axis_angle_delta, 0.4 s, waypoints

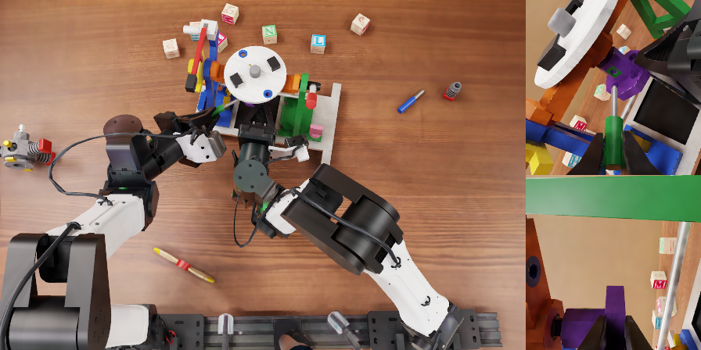R 421 36 110, 98 -17 3, 3 0 -100, 12. L 385 131 146, 68 -68 -26, -61 -33 -72, 11. Camera 37 35 886, 30 0 -95, -1 -100 -1

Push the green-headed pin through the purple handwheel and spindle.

right position: 0.0 0.0 0.6; rotation: 0.27 0.88 -0.40 0.6; gripper: 0.0
left position: 0.0 0.0 -0.1; rotation: -0.73 -0.59 0.33 0.4; gripper: 0.0
